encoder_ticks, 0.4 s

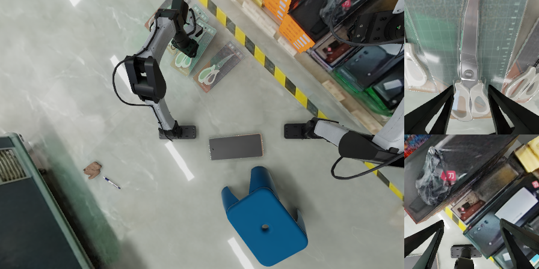R joints -13 78 98 -84 -6 -11, 278 -356 307, 44 0 -90, -1 -100 0, 98. L joints -12 122 95 -64 0 26, 394 225 53, -2 0 -100, -61 -79 1, 60. Camera 23 -4 853, -4 21 -98, -2 -98 -21
1900,2936,3158,1094,1982,1922,98,1910,3439,3133,1319,2050,2340,60

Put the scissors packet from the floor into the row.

1900,2936,3158,1094,1982,1922,98,1872,3508,3169,1356,2049,2436,20
